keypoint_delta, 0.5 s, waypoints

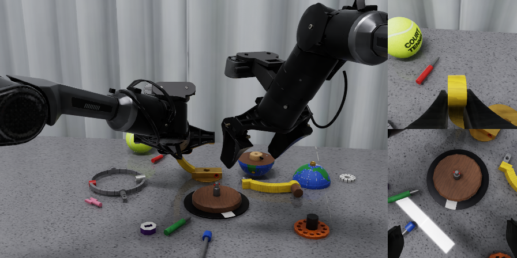R 91 265 672, -33 87 36, 80 6 60, 96. L -35 320 860, 0 49 87, 100 1 0, 12. Camera 391, 0 32 95, 100 0 0

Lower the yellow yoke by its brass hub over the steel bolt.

R500500500496499498504500503 L500500499488500500512500500
